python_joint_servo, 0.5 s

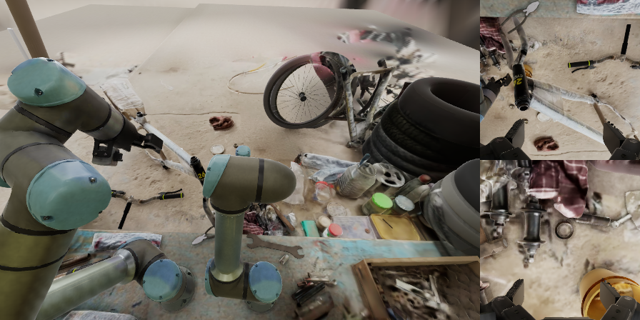R joints 84 -67 117 -140 -90 -20, 527 -96 137, 0 1 -100, -26 97 1, 87. L joints 58 -130 91 -74 -77 -27, 293 222 681, 45 0 -89, 2 100 1, 87. Camera -106 -68 1088, 67 -1 -74, 1 -100 3
right.servo_j([1.466, -1.174, 2.044, -2.452, -1.576, -0.357])
right.gripper.move(0.087)
left.servo_j([1.005, -2.276, 1.590, -1.295, -1.337, -0.479])
left.gripper.move(0.087)

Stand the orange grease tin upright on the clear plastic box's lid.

right.servo_j([1.513, -1.110, 1.973, -2.444, -1.576, -0.310])
right.gripper.move(0.044)
